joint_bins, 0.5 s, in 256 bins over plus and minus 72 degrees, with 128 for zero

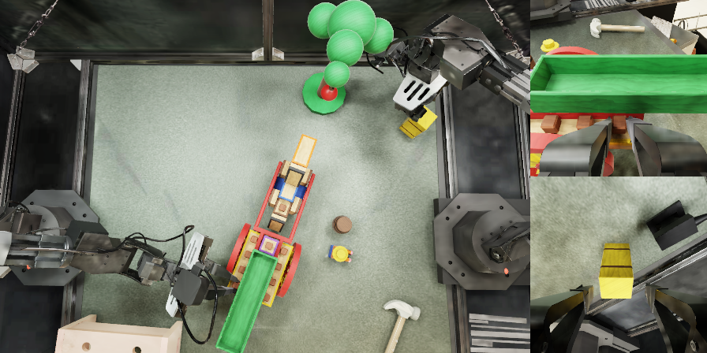R joints -59 10 17 -7 82 -13, 276 -329 102, -22 -25 -94, 76 -66 0, 54. L joints -8 0 56 24 -26 -14, -89 63 103, -30 -82 -49, -94 34 -1, 11. Camera 14 -3 861, 15 1 -99, 1 -100 0

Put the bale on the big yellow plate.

128 133 132 128 120 129 238 128 128 128 128 128 128 0
